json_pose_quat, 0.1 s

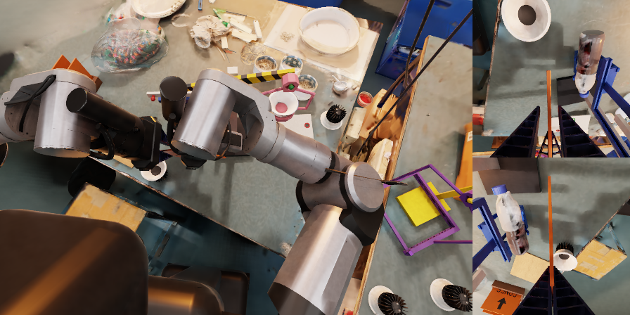R 358 -20 201, 16 23 -96, -98 -8 -19, 4. L 354 37 195, 20 -20 -96, 98 8 19, 26. Camera 146 -165 762, 35 4 -94, 11 -99 0
{"right": {"position": [0.358, -0.020, 0.201], "rotation": [0.142, -0.735, 0.663, 0.017], "gripper": 0.004}, "left": {"position": [0.354, 0.037, 0.195], "rotation": [0.143, 0.677, 0.722, -0.004], "gripper": 0.026}}

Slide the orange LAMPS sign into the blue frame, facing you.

{"right": {"gripper": 0.000}, "left": {"position": [0.357, 0.036, 0.186], "rotation": [0.142, 0.677, 0.722, -0.003]}}
